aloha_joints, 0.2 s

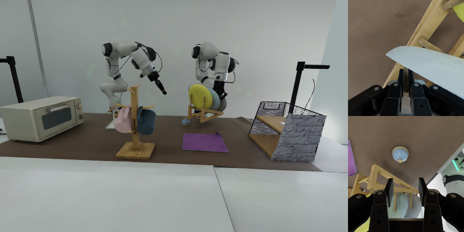R joints 12 0 32 -114 37 128 101, 378 102 241, -14 54 -83, -97 -24 0, 40. L joints -1 -30 8 -146 -1 116 19, 378 476 171, 0 -7 -100, -16 -99 7, 9. Camera 1608 226 425, -96 -4 -28, -5 100 2
[-0.012, -0.521, 0.133, -2.550, -0.014, 2.032, 0.338, 0.11, 0.216, 0.002, 0.551, -1.997, 0.652, 2.240, 1.768, 0.45]

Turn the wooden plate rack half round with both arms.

[-0.064, -0.469, 0.153, -2.470, 0.013, 2.016, 0.532, 0.00, 0.272, 0.153, 0.581, -1.877, 0.568, 2.313, 1.862, 0.45]
